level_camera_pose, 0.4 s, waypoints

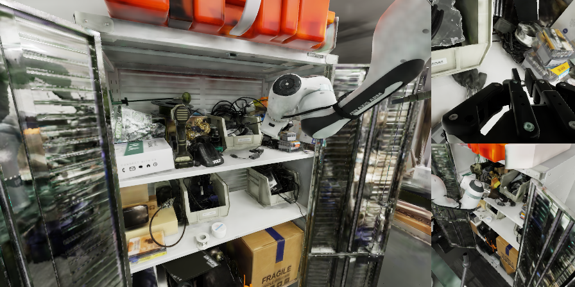R 264 120 771, 21 52 83, 97 -24 -10, 14. Camera 545, 0 21 98, 100 0 0
R566530443521552583597476490014

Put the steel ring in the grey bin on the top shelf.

R540526459518565574595470504000
